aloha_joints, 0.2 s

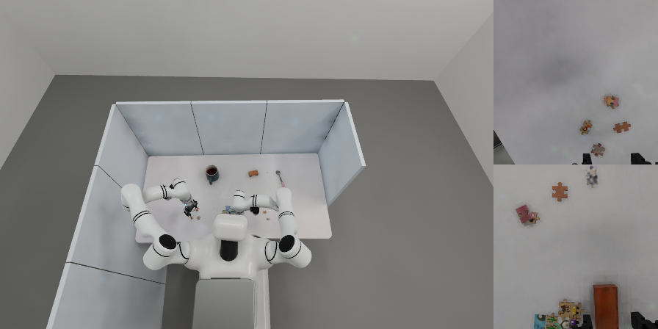R joints 68 110 -146 -77 -118 -78 -12, 257 -34 40, 0 0 -100, -100 -4 0, 48. L joints -56 -67 152 98 99 67 60, 292 233 103, 0 0 -100, 87 -50 0, 49. Camera -163 -49 1430, 50 -2 -87, 0 -100 2
[-0.976, -1.164, 2.647, 1.702, 1.727, 1.170, 1.051, 0.79, 1.182, 1.918, -2.549, -1.350, -2.053, -1.368, -0.204, 0.78]

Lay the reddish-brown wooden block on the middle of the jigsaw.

[-0.976, -1.164, 2.647, 1.702, 1.727, 1.170, 1.051, 0.80, 1.153, 1.925, -2.573, -1.328, -2.073, -1.334, -0.220, 0.79]
